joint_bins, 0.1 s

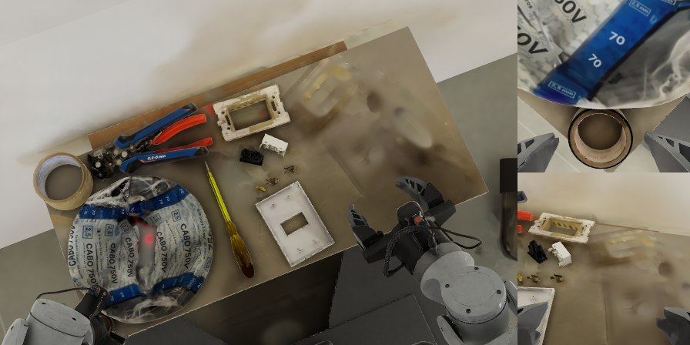R joints -137 -75 87 -107 8 3 -2, 261 -213 140, 81 11 -58, 15 -99 3, 79. L joints 99 -50 -61 -85 5 44 -32, 244 272 21, 8 -9 -99, -73 -68 0, 59. Camera 119 40 1276, 21 -8 -97, -36 -93 0

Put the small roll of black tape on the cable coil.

128 128 128 128 128 128 128 255 128 128 128 129 128 128 128 188
